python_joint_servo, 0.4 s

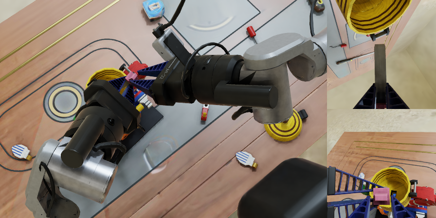R joints -107 -67 52 -118 -75 69 -16, 462 -10 366, 74 44 -50, 35 -90 -27, 28. L joints -79 54 -23 -102 85 76 -64, 478 8 335, 47 -64 -61, 86 20 46, 14. Camera 142 183 1201, 26 -21 -94, -63 -78 0
right.servo_j([-1.861, -1.176, 0.904, -2.055, -1.302, 1.206, -0.279])
right.gripper.move(0.028)
left.servo_j([-1.378, 0.950, -0.394, -1.780, 1.479, 1.320, -1.109])
left.gripper.move(0.014)

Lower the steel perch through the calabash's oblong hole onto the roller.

right.servo_j([-1.852, -1.167, 0.909, -2.046, -1.293, 1.196, -0.277])
right.gripper.move(0.000)
left.servo_j([-1.377, 0.950, -0.394, -1.780, 1.478, 1.321, -1.108])
left.gripper.move(0.000)
